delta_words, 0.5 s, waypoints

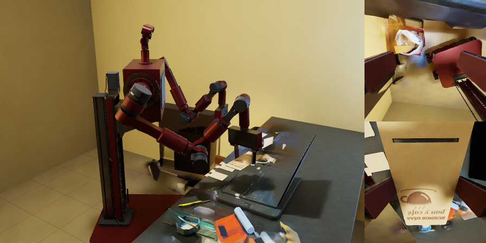R 298 686 1368, 8 100 -2, 69 -8 -72, 87. L 250 756 1943, 0 100 1, -39 1 -92, 92. Base. Camera 867, 0 34 94, 100 0 0

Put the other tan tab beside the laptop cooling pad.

R up 1 tipaway 0 close 41 L right 0 tipaway 0 B506516529
